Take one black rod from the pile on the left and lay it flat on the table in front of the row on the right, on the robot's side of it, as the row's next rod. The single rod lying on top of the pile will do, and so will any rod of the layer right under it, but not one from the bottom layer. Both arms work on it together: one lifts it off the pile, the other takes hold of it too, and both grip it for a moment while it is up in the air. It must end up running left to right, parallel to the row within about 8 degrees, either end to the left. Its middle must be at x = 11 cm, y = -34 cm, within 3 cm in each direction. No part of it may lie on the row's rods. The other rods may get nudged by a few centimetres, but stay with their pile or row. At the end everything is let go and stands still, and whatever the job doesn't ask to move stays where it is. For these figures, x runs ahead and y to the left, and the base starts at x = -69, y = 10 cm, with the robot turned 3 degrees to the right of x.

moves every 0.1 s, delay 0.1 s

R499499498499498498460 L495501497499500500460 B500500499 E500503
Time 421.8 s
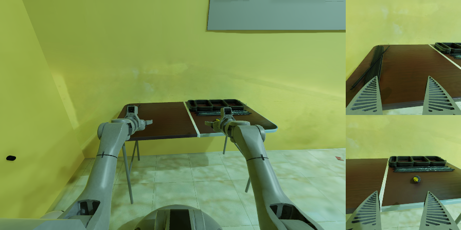C527 R566613442504542591600498496119e551593285 L448611444502543590600499498119e435592287 E500527

R498499496498496496460 L490503494498501500460
R498498493497494494460 L483506489497502500460
R499496491497492492464 L478508486496502501460
R499495489496490489472 L472510483494502501462
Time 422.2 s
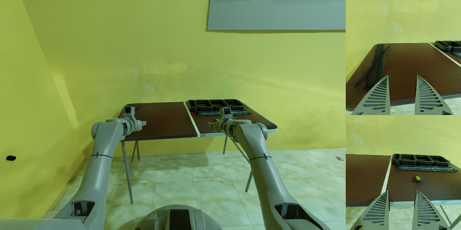C527 R564613440500545589600493503057e555593285 L444613442504545589600499496056e432592286 E500527

R499495488495489488493 L469511481494502501486
R502495492497493491500 L476507486496501501500
R503495493497493491500 L478508486496502501500
R498496489496490490500 L474509483494503500500
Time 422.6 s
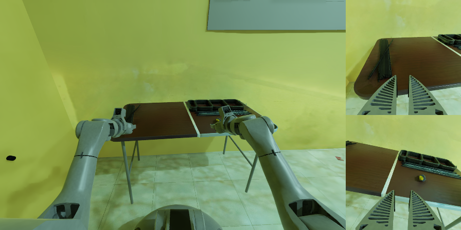C527 R562613435495551586597481517038e565593286 L433616436505551586600500494029e424591284 E500527

R502494493497493492500 L476508486495501501500
R502494492497493491500 L476507486496501501500
R498495489496490489500 L474508483495503501500
R502494493497493492500 L477508486496502501500
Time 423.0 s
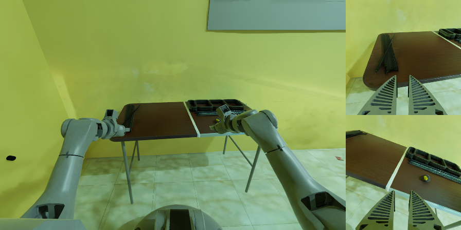C527 R560612431491556582591471530038e574591287 L424619430508556582600500491029e416588282 E500527

R503494493497493492500 L476508485496501501500
R497496489496490490500 L474511482494502500500
R500494492497492492500 L476509485495501501500
R502493494497493492500 L477508486496501501500
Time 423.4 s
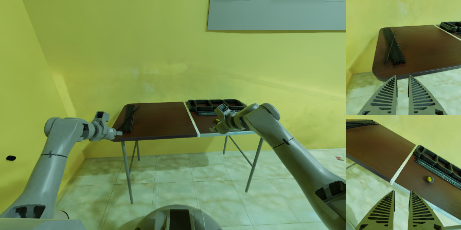C527 R559612427488562577582463543038e584586290 L415621424509561578599501488029e408585279 E500527

R498496492497492492500 L478508485495502500500
R500493493497493492500 L476509486495502501500
R501495496498496495500 L485505492
R501494498499496496500 L488503493498500500500
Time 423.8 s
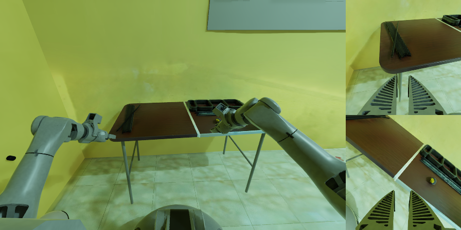C527 R558611424487567573574457552038e591581292 L407624420510566575599501486029e402581277 E500527

R498497495499496496500 L490503493498501500500
R498496496499496497500 L489504493
R498496497499496497500 L491504494498501500500
R499497498499497497500 L493503496e490492496
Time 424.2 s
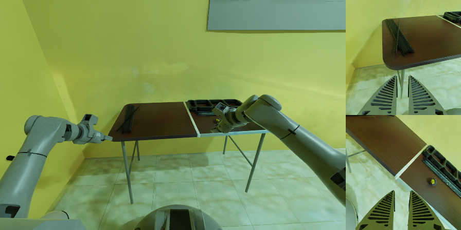C527 R558611422487569571569455557038e594578294 L403625417511568573599501485029e399578276 E500527

R498496499499497498500 L493502497
R499497498 L491502496499500501500
R499497498499498498500 L493502496
R497499497499497498500 L494502496
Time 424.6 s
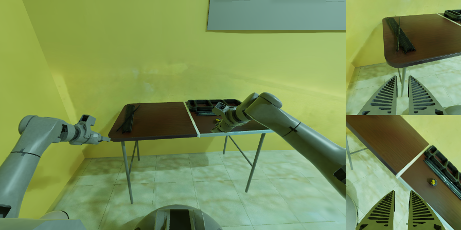C527 R557610421487571570566454560038e596576294 L400626416511569572599501484029e396576275 E500527

R499497499 L497502497
R499498500
R498498500 Le497496501
R498499500 Le497496501
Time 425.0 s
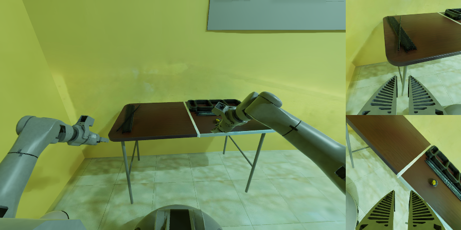C527 R557610421487571569564453561038e597575295 L399627415511569572599500484029e395576274 E500527

L497500500
hold
hold
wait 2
B505500500
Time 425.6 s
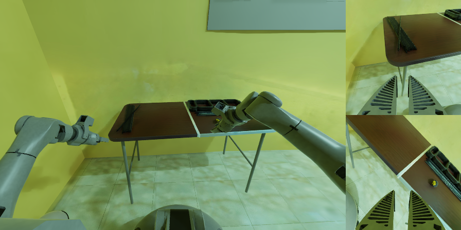C527 R557610421486571569564453561038e597575295 L399626415511569572599501484029e395575274 E500527

B510499500
B515498500
B519498500
B521497500
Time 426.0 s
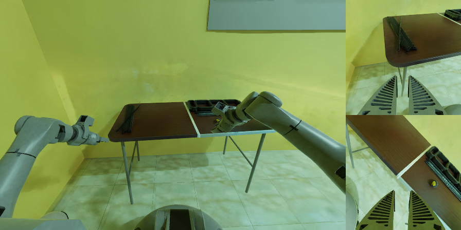C527 R560609421486571569564453561038e600575295 L402626415512569572599501484029e397575274 E500527

B521497500
B521496500
B521496500
B521496500
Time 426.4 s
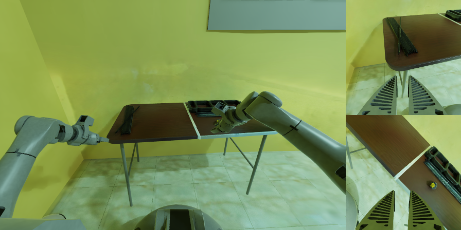C527 R561609420486571569564453561038e603574294 L404626413511569572599501484029e400574273 E500527

B522496500
B522496500
B522496500
B522496500
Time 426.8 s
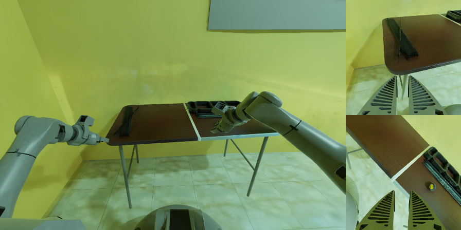C527 R559611420486571569563453562038e601576294 L402628413511569572599501484029e398576272 E500527

B522496500
B521496500
B521496500
B521495500
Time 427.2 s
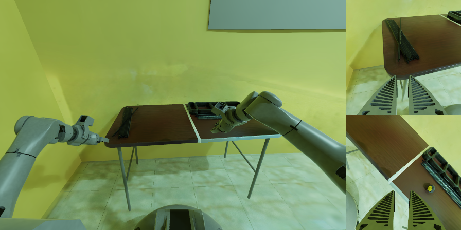C528 R560612421486571569564453561038e600577295 L402628416511569572599501484029e398577275 E500527

B521495500
B522495500
B522496500
B522496500
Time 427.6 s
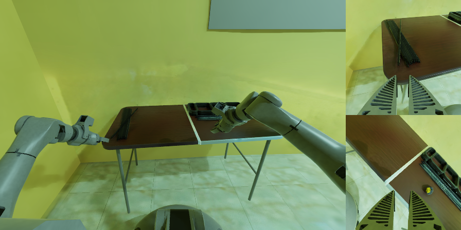C527 R558608423486571569564453561038e599573297 L400624417511569572599501484029e396573276 E500527

B522496500
B522496500
B521496500
B521496500
